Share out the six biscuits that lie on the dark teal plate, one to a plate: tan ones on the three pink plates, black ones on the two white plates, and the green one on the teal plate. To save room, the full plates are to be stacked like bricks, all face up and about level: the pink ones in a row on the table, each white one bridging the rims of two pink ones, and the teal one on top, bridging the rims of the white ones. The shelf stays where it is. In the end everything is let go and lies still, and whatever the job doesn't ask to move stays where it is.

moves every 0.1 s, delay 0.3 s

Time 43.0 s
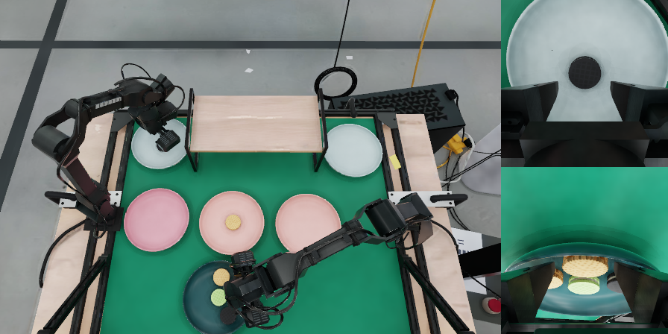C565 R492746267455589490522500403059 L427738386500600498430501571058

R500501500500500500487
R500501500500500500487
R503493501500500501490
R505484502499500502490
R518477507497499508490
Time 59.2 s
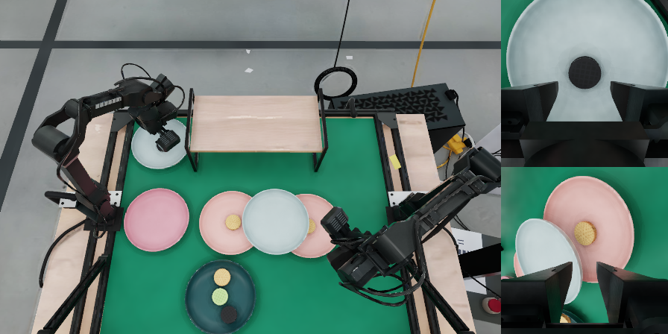C565 R557720303464584540558554439025 L427738386500600498430501571058

L494472456513486503500
L494471456513486503500
L494471457513486503500
L493471457512486504500
L494476465510489503500
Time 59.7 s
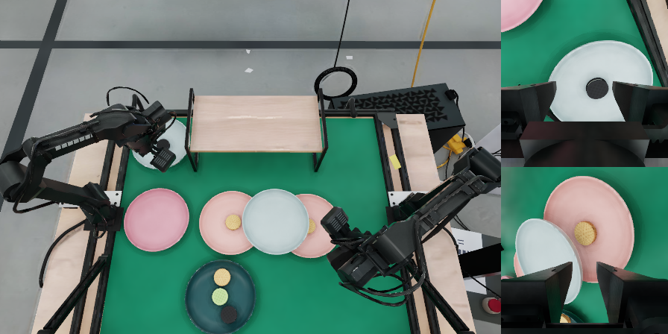C565 R557720303464584540558554439025 L425724364494598521416484552062

L495481474508491503500
L498491487504495502500
L499497496
hold
hold
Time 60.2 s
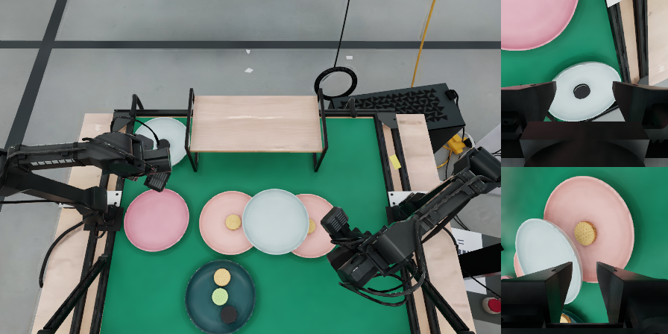C565 R557720303464584540558554439025 L422712347482592536409471531062

L503500499500500499500
L510501496499499497500
L520504492498496494500
L531507487496494491500
L539508481494492488500
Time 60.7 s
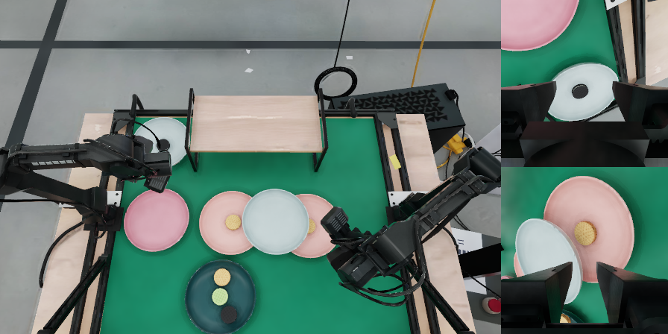C565 R557720303464584540558554439025 L423712346482592536409471530062

L546510475492490487500
L552512468491488486500
L555514461489487486500
L557515453486487486500
L556516446484487487500
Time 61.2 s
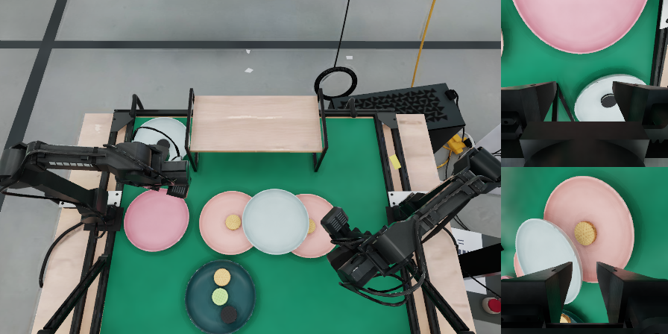C565 R557720303464584540558554439025 L440716337495596526402490519062

L554516440482487489500
L550517435481487491500
L545518431480487494500
L538518428480488496500
L531517427480490498500
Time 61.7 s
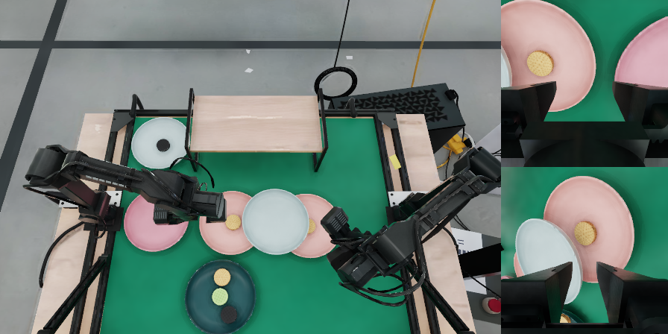C565 R557720303464584540558554439025 L468725311512599502401512495062

L524516430481491500500
L518515434482492502500
L512513440484493503500
L507512448487495504500
L503510458489496504500
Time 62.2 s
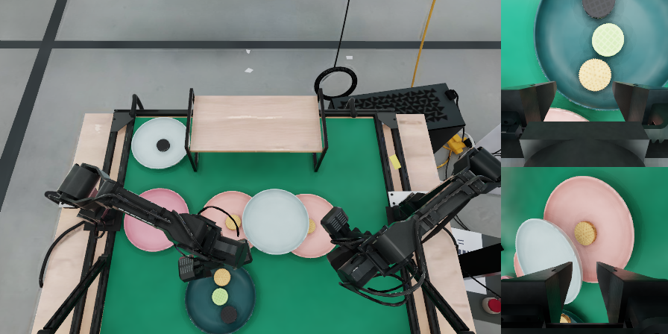C565 R557720303464584540558554439025 L484734276518595474405510472062

L502507470492497503500
L501504482495498502500
L501502493
hold
hold
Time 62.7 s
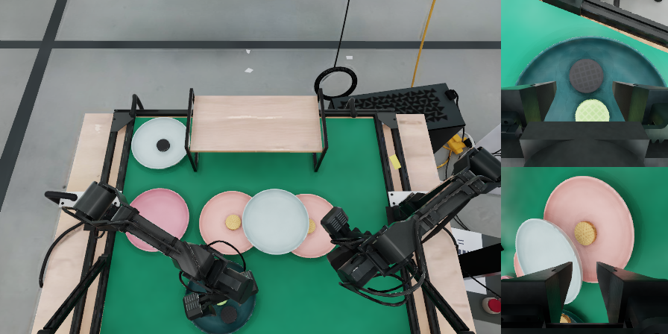C565 R557720303464584540558554439025 L486739254516589458407499463062

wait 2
L500503499
L500505499
L500507499
L500508499
L500508499
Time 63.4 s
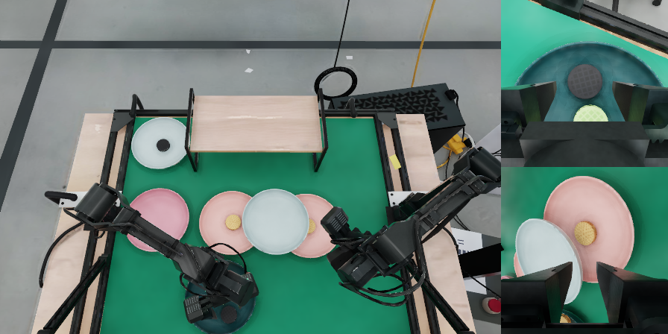C565 R557720303464584540558554439025 L486740253515589457407498463062

L499510499
L500508499
L500506499
L500503500
L500503500
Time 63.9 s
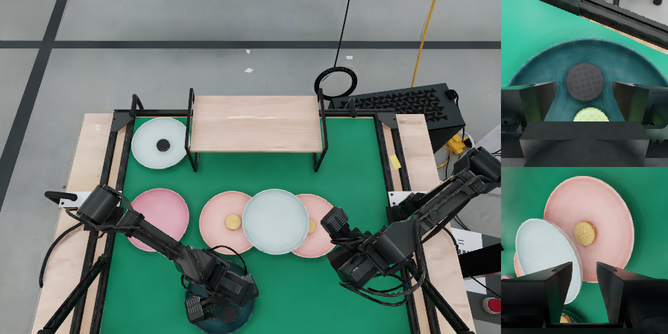C565 R557720303464584540558554439025 L486744253515589457407498463062

L500501500501501500465
L500501500501501500465
L500500500500501499477
L500500500500500499486
L499500500500500500486
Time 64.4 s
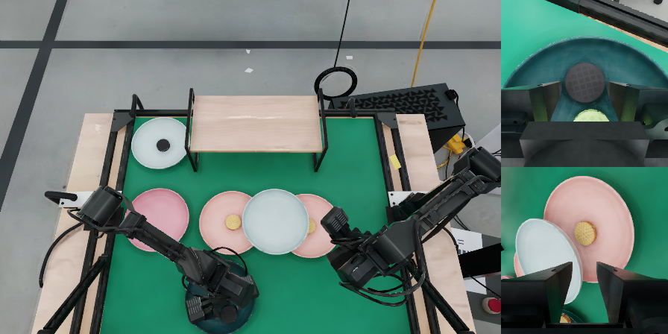C565 R557720303464584540558554439025 L486746253515589457407497463047

L500500500500500500486
L500492504500499501490
L500483507
L502474523500496505490
L503470538500493508490
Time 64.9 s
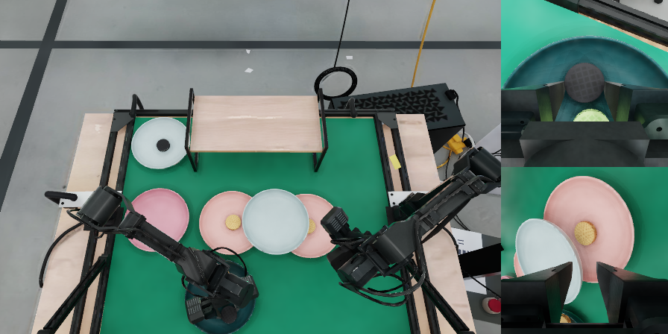C565 R557720303464584540558554439025 L486745253515589457407498463043

L504469546500491509490
L502471547500491510490
L503474539500493508490
L502478533499494507490
L501488517499497503490
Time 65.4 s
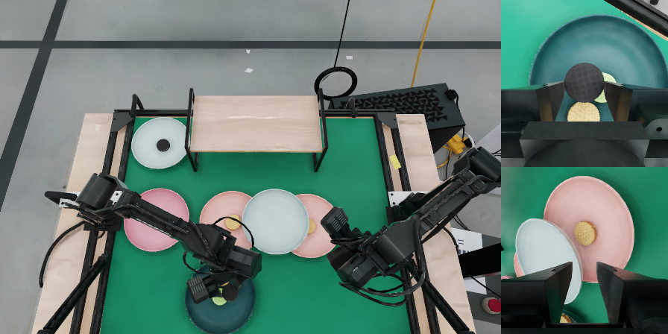C565 R557720303464584540558554439025 L488734266510590459412489454043

L500496505
hold
hold
hold
L511501508500498499490
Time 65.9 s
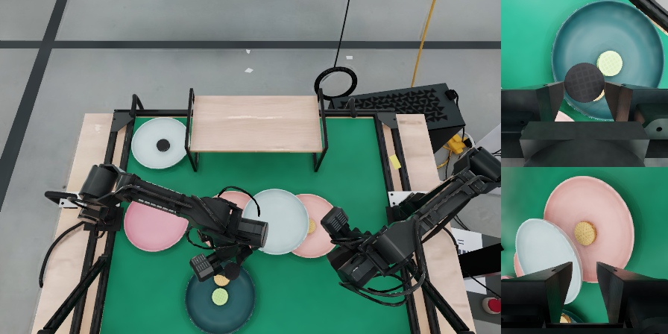C565 R557720303464584540558554439025 L489725279505591458417481447043

L538506531501494494490
L566513561502488489490
L576518585503485487490
L566517587503486488490
L541512564503490492490
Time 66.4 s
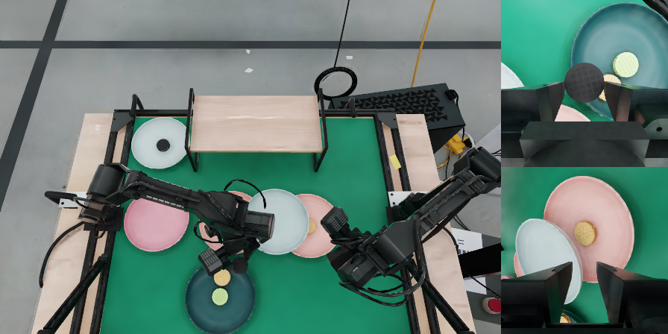C565 R557720303464584540558554439025 L494726283509590458418482445043

L516506527501496497490
L504501504
hold
hold
hold
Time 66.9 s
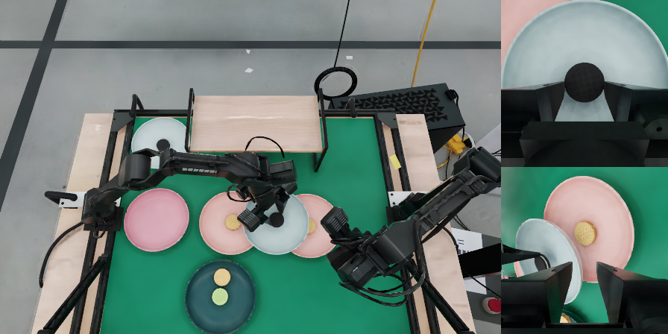C565 R557720303464584540558554439025 L521734316531589466429498430043

hold
L500504500
L499508500
L499511500501500499490
L500511501
L500508500
L500506500
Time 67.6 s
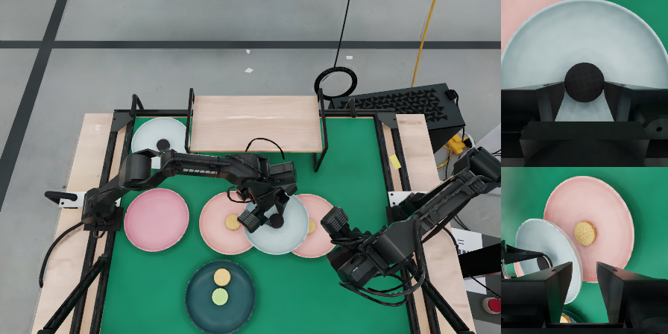C565 R557720303464584540558554439025 L521736315531589466429498430043

L500505499500500501517
L500503500500500501517
L500501500500500500513
L500500500
L497480497500501500505
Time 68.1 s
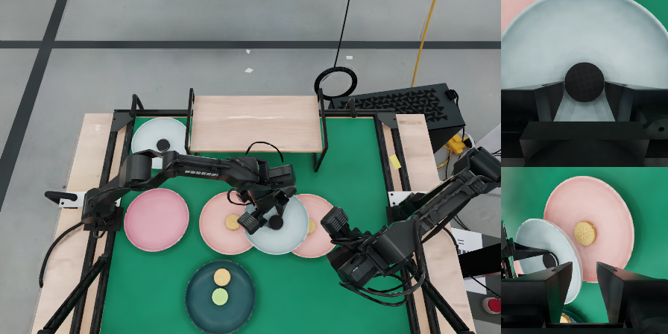C565 R557720303464584540558554439025 L521739315531589466429498430051

L495460494501503500505
L488459483502509501500
L481470474503514503500
L487486482502510502500
L495495494500503501500
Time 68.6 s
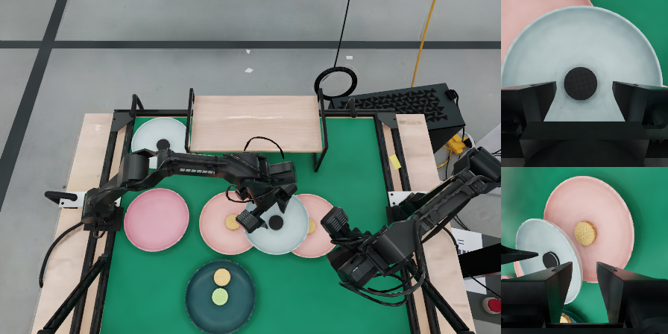C565 R557720303464584540558554439025 L519730314530589466427498432062

hold
hold
hold
L494505490502505500500
L478516468506517502500
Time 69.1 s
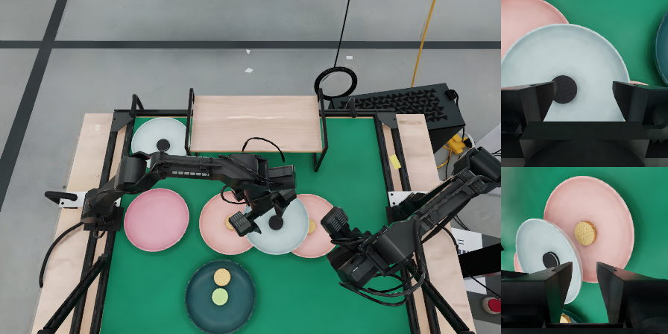C565 R557720303464584540558554439025 L516724308524590465420498440063

L457529445510532503500
L438536435512542504500
L429536440512545504500
L434530456510539503500
L455519475507526501500
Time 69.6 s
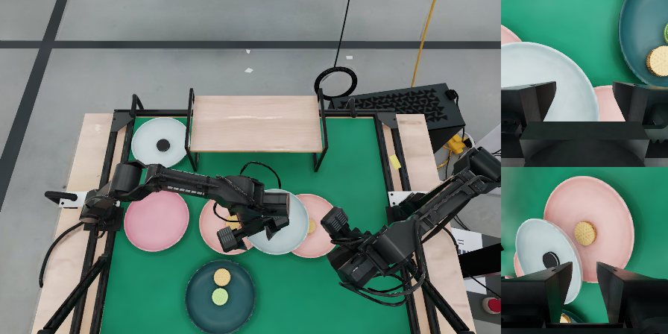C565 R557720303464584540558554439025 L503731293511594467406500467063

L481508491503511500500
L496501499
hold
hold
hold
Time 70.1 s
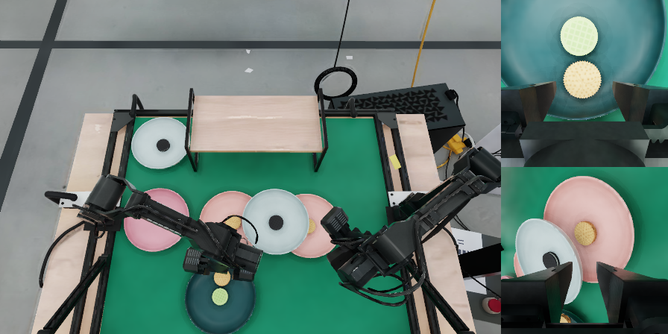C565 R557720303464584540558554439025 L480741278494597477401498514063

hold
L501504500
L501508499
L500510499
L499510500
L500510500
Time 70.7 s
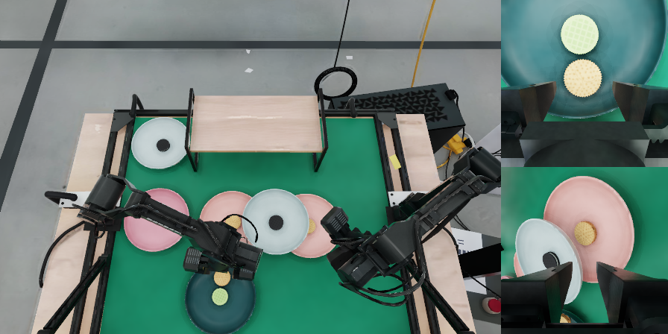C565 R557720303464584540558554439025 L480741278495597476401498514063

L501509499
L500507500
L499506500
L500504500
L500503500
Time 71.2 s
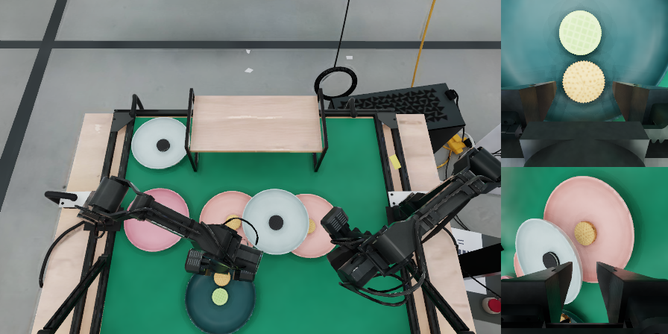C565 R557720303464584540558554439025 L481746278495597476401498514063

L500501501500500501469
L500500501500500501469
L501500500500500500480
L501500500500500499486
L500500500500500500486
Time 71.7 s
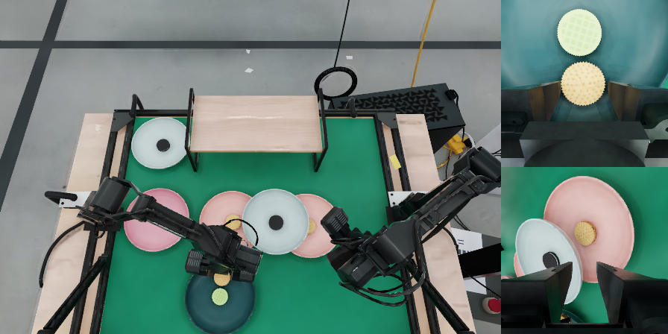C565 R557720303464584540558554439025 L480748278494597476401498514049

L500500500500500500486
L499493500
L498487501
L491481507498502497490
L483478513496504493490
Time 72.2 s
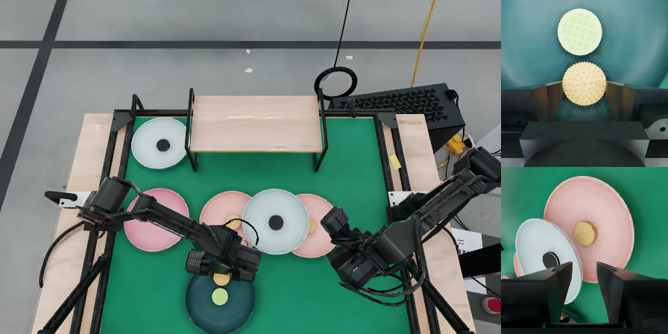C565 R557720303464584540558554439025 L480747278495597476401498514046

L480481515496504492490
L481485513496504492490
L489492507498502496490
L496498502
hold
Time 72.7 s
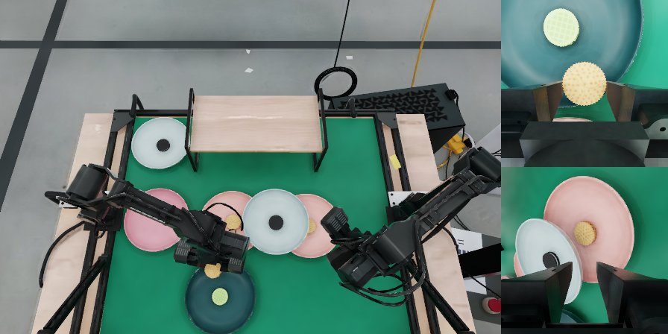C565 R557720303464584540558554439025 L474738282501596472402507518046

hold
hold
L497500507
L488500523502501500490
L473501543503502502490
L458503557504503503490
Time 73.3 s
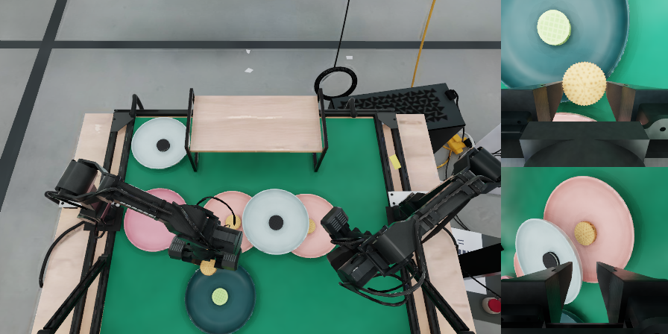C565 R557720303464584540558554439025 L472737284503596471402509519046

L445506561505502504490
L436509555504503505490
L433511545502503506490
L438512533501503505490
L450510521500502504490
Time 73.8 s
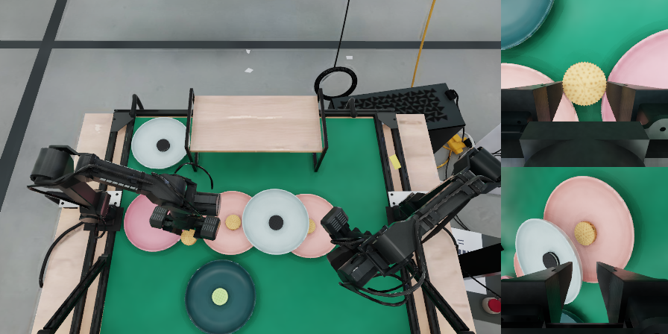C565 R557720303464584540558554439025 L454738307499597476403504522046

L468507510500502503490
L487503504
L497501501
hold
hold
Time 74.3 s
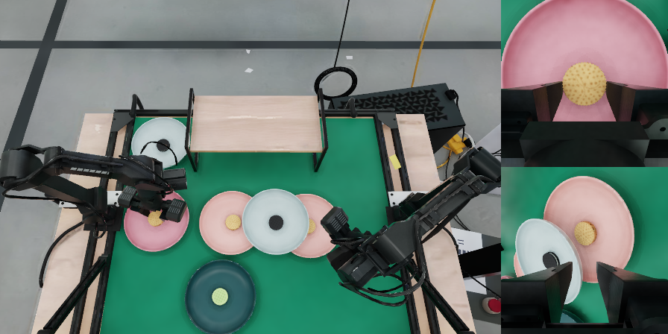C565 R557720303464584540558554439025 L430741320491597476404498526046

hold
L501505499
L501510499500500499490
L501512499
L501512499
L501510499
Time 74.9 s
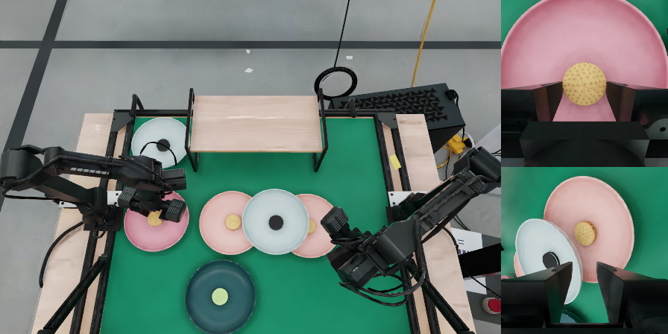C565 R557720303464584540558554439025 L430742320492597476404498526046

L500508500
L500504500500500500514
L499502500500500500513
L499500500500500500510
hold
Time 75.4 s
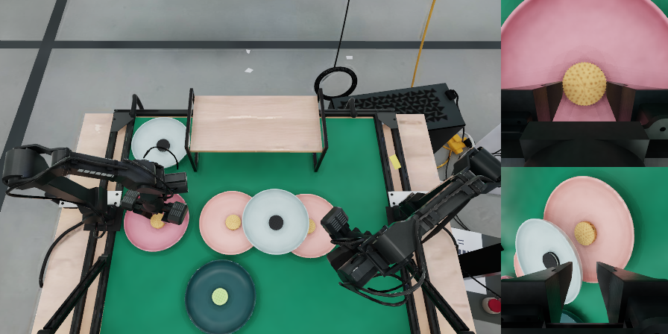C565 R557720303464584540558554439025 L430747319493597477404499527046

L500481502499499500480
L500463504499498501480
L501462516496494502486
L503472527494490502500
L504486520496493500500
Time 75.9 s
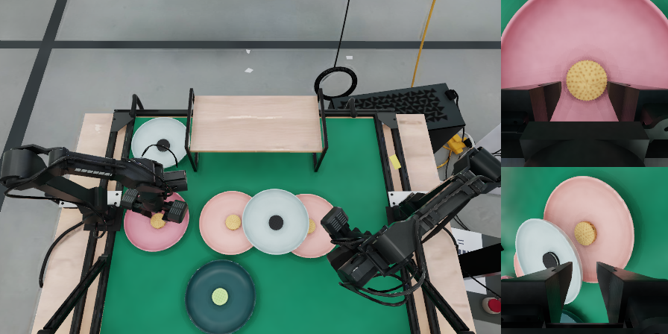C565 R557720303464584540558554439025 L431743320493597476403500525045

L501495505
hold
hold
L499501505501496499500
L498504517505486497500
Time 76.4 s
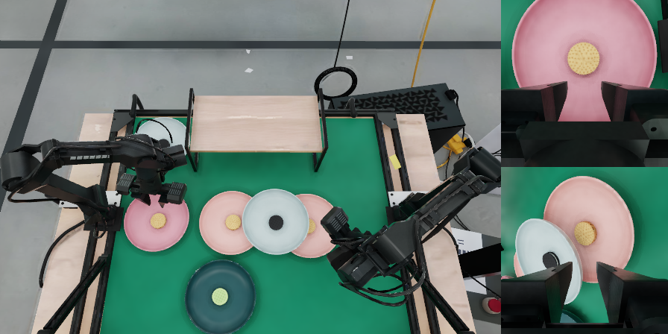C565 R557720303464584540558554439025 L431733327493595470401499517037

L496507533511472495500
L491509547516460493500
L484508555518452491500
L477507557519449490500
L472505554519449490500
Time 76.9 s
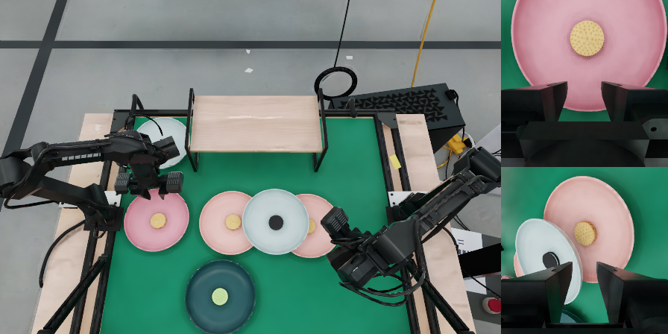C565 R557720303464584540558554439025 L431735335505598479401503491037

L469502547518453490500
L472501535514463492500
L481500521508477495500
L492499509503491498500
L498499502
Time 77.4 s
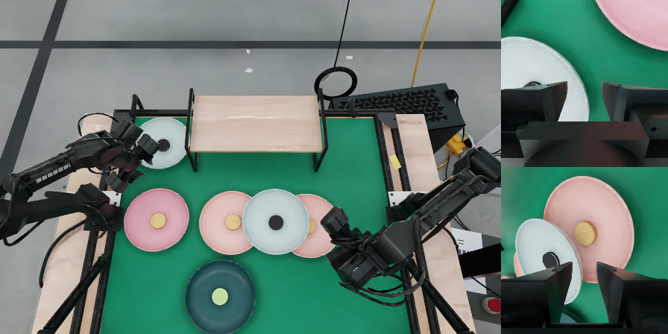C565 R557720303464584540558554439025 L419738361520595524442531425037

hold
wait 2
L501503501
L502507502501500500500
L502510502
L501511502
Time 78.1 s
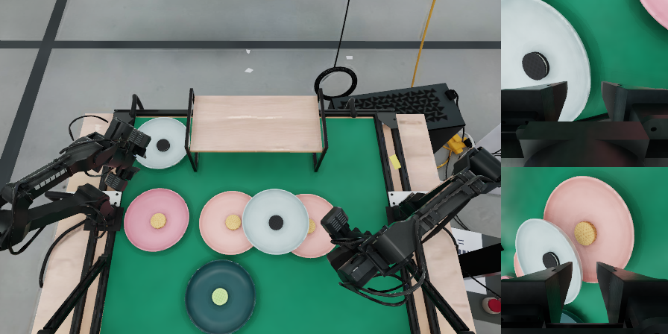C565 R557720303464584540558554439025 L416738365519593531454536419037

L501511502
L501510502
L501509501
L500509501
L500508501
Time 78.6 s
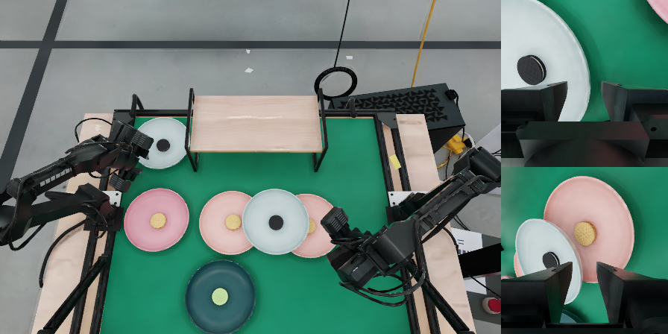C565 R557720303464584540558554439025 L417743366519593532453537420037

L501506501
L501504500
L500503500
L499502499500500500463
L500501499500500500463
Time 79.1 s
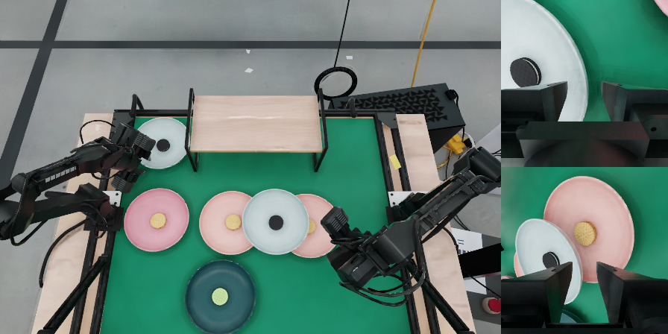C565 R557720303464584540558554439025 L417747367519593532453537420037

L500501499500500500476
L500500500500500500493
L500500500500500500493
L500501499500500500493
L499498501506500497493
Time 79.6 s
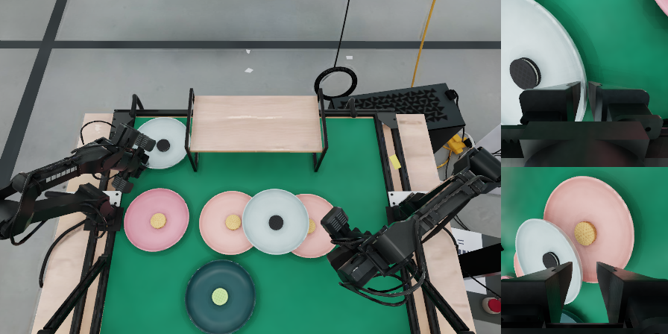C565 R557720303464584540558554439025 L417747367520593532454538420007

L499495502513500493493
L497484504514500492493
L495475506512500493494
L494460504507500496494
L495449501503500498494
L497443495
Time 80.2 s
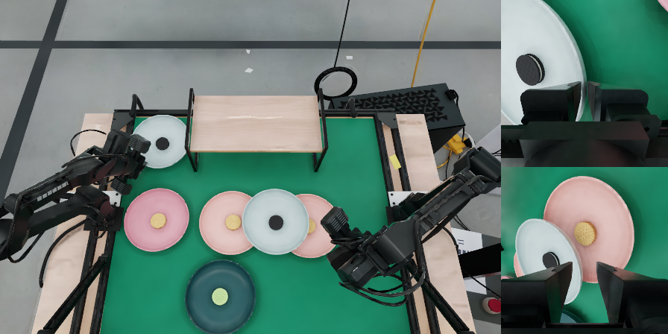C565 R557720303464584540558554439025 L416744368527585545457552426006

L499445489
L500445486
L500445486
L500445487
L500446486
